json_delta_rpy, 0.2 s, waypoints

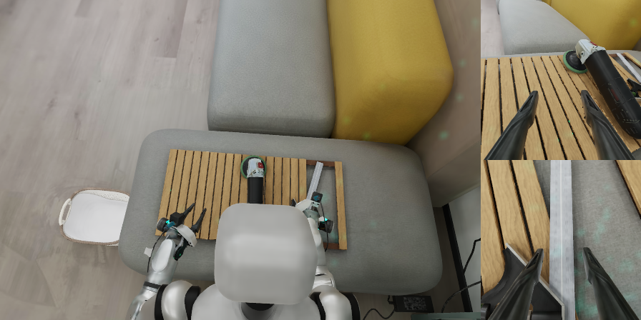R 341 -205 49, 69 -22 -69, -30 -95 0, 36. L 278 169 154, 89 -43 -15, -40 -89 21, 41. Camera -22 45 1125, 44 0 -90, 4 -100 2

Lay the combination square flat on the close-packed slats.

{"right": {"position": {"x": 3.6, "y": 0.4, "z": -9.5}, "rotation": {"roll": 0.0, "pitch": -0.5, "yaw": 0.4}, "grip": 0.90}}
